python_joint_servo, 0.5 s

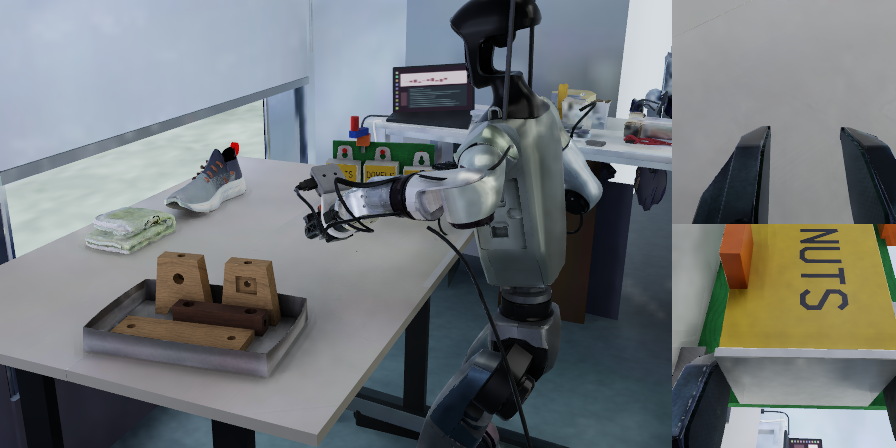R joints 22 -22 -25 -12 -56 -16 -4, 243 -320 77, 98 -18 -8, 8 -5 100, 56. L joints 35 81 28 -32 -70 17 -13, 258 198 117, 72 -48 -51, -55 -83 1, 24. Camera -339 1240 549, 45 -83 -33, -88 -47 0
right.servo_j([0.389, -0.391, -0.441, -0.203, -0.984, -0.277, -0.071])
right.gripper.move(0.056)
left.servo_j([0.612, 1.419, 0.494, -0.562, -1.217, 0.293, -0.231])
left.gripper.move(0.024)

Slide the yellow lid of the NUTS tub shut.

right.servo_j([0.323, -0.421, -0.452, -0.100, -1.026, -0.273, -0.159])
right.gripper.move(0.016)
left.servo_j([0.612, 1.415, 0.498, -0.557, -1.210, 0.295, -0.231])
